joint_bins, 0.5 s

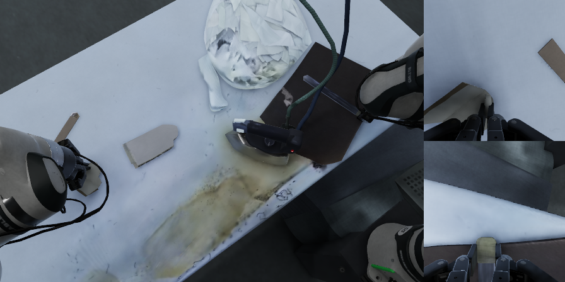R joints -11 10 -18 -160 15 169 120, 316 -505 16, 0 0 -100, -27 96 0, 27. L joints 10 36 -15 -114 2 155 -80, 629 224 17, 10 -14 -99, 96 -25 13, 7. Camera 270 55 813, 27 -18 -95, -57 -82 0

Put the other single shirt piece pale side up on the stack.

128 128 128 128 128 128 128 1 155 116 107 117 111 127 150 0
